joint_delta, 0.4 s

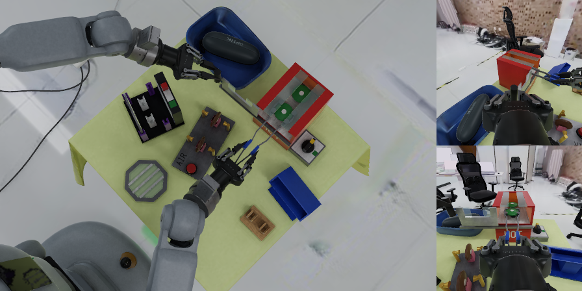R joints -53 75 -5 99 36 -35 37, 625 -78 121, 89 8 -46, 8 -100 -1, 35. L joints -2 -41 55 -73 -66 16 26, 688 114 181, 52 -67 -53, -79 -61 0, 19. Camera 361 -228 1448, 15 16 -98, 72 -69 0

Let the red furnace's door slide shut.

R510485486498512510510490 L500500500500500500500494
